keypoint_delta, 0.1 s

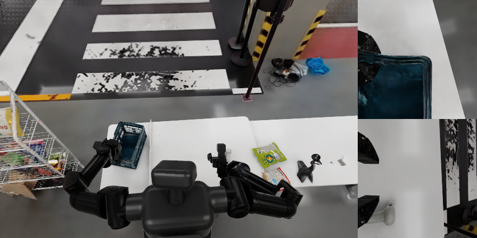R 231 1307 592, -1 73 68, 100 0 1, 53. L -433 1388 595, -3 100 1, 20 0 98, 14. Camera 1524, -1 83 56, 100 1 0

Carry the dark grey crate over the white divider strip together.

R498499500496500500505500501 L500500500498500487503500514
